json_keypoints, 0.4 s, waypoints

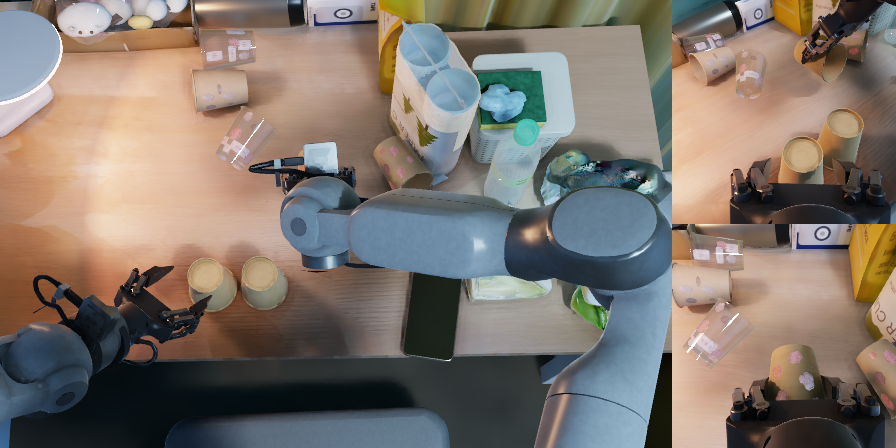R 586 -44 77, 51 3 -86, 7 -100 0, 60. L 413 144 114, 53 -45 -72, -64 -77 1, 71. Camera 111 -51 1336, 30 -1 -95, -4 -100 0
{"right": {"points": [525.1, -47.3, 180.6, 583.2, -3.4, 77.1, 588.4, -83.7, 77.2]}, "left": {"points": [349.3, 197.9, 200.7, 384.0, 109.2, 114.7, 441.8, 179.4, 113.7]}}

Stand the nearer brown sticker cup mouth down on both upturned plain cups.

{"right": {"points": [513.2, -49.3, 205.0, 574.7, -2.6, 106.0, 583.1, -76.0, 104.2]}, "left": {"points": [352.4, 193.5, 220.4, 379.2, 94.4, 137.6, 446.5, 180.3, 128.9]}}
